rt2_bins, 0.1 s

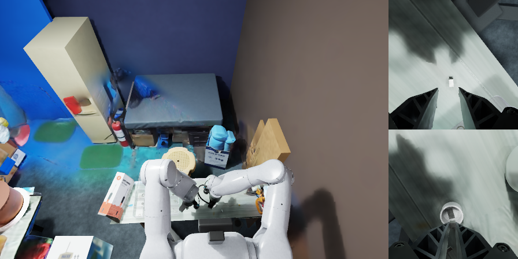R 312 -59 54, 0 0 -100, 87 -49 0, 5. L 300 99 52, 0 -1 -100, -76 65 -1, 22. Camera -84 77 1257, 63 -2 -78, -4 -100 0

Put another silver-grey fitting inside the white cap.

0 129 127 125 128 128 128 255 128 129 123 128 128 128 187
